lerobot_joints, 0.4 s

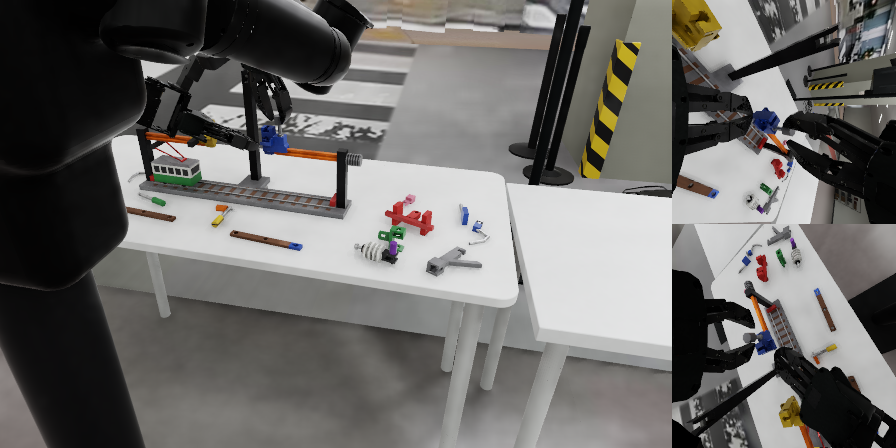R joints -65 -23 60 -72 41 -23 99, 584 -123 227, 23 -14 -96, 48 88 -1, 31. L joints -51 31 -72 -89 62 25 6, 576 -62 157, 56 -67 -49, -76 -65 1, 0. Camera -420 -484 559, 84 19 -50, 22 -98 1
{"right_j1.pos": -65.3, "right_j2.pos": -22.8, "right_j3.pos": 60.0, "right_j4.pos": -72.3, "right_j5.pos": 41.2, "right_j6.pos": -22.6, "right_j7.pos": 98.5, "right_grip.pos": 36, "left_j1.pos": -50.5, "left_j2.pos": 30.9, "left_j3.pos": -72.4, "left_j4.pos": -89.4, "left_j5.pos": 62.4, "left_j6.pos": 25.2, "left_j7.pos": 6.4, "left_grip.pos": 0}

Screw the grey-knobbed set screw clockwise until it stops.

{"right_j1.pos": -67.3, "right_j2.pos": -24.4, "right_j3.pos": 61.3, "right_j4.pos": -69.7, "right_j5.pos": 39.1, "right_j6.pos": -36.2, "right_j7.pos": 93.7, "right_grip.pos": 37, "left_j1.pos": -50.5, "left_j2.pos": 30.9, "left_j3.pos": -72.4, "left_j4.pos": -89.4, "left_j5.pos": 62.4, "left_j6.pos": 25.2, "left_j7.pos": 6.4, "left_grip.pos": 0}
